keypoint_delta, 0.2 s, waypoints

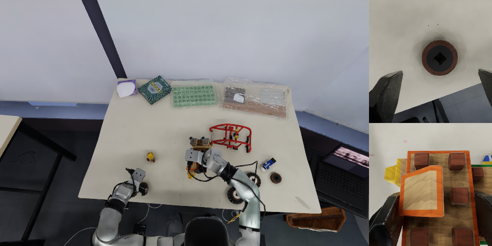R 56 895 262, -34 94 7, 20 0 98, 63. L -220 951 168, 12 96 26, 91 0 -42, 77. Camera 1021, 0 88 48, 100 0 0

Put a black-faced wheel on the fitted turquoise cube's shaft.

R500500500503500513497500487 L500500500505501498497500502
